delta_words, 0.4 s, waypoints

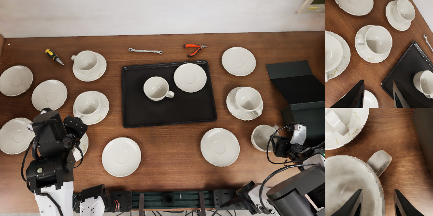R 433 863 192, -11 77 63, 98 21 -7, 36. L -288 680 201, -17 75 64, 60 -43 67, 35. Camera 920, -1 94 35, 100 1 0

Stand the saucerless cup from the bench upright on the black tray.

R right 2 up 2 away 2 tipaway 0 close 36 L tipaway 0 open 1
